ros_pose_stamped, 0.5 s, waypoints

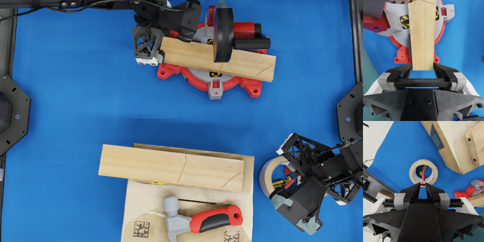R -125 -248 106, -2 0 -100, 65 76 -1, 13. L 171 51 58, -6 -27 -96, -98 18 0, 60. Camera -178 7 784, 23 0 -97, 2 -100 1
right_pose: {position: {x: -0.1249, y: -0.2481, z: 0.1065}, orientation: {x: -0.349, y: -0.937, z: 0.002, w: 0.008}}
right_gripper: {position: 0.0130}
left_pose: {position: {x: 0.1714, y: 0.0510, z: 0.0582}, orientation: {x: 0.633, y: -0.761, z: 0.088, w: 0.109}}
left_gripper: {position: 0.0604}

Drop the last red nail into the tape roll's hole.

right_pose: {position: {x: -0.1266, y: -0.2459, z: 0.0980}, orientation: {x: -0.342, y: -0.940, z: 0.005, w: 0.000}}
right_gripper: {position: 0.0000}
left_pose: {position: {x: 0.1697, y: 0.0501, z: 0.0589}, orientation: {x: 0.632, y: -0.762, z: 0.089, w: 0.108}}
left_gripper: {position: 0.0450}
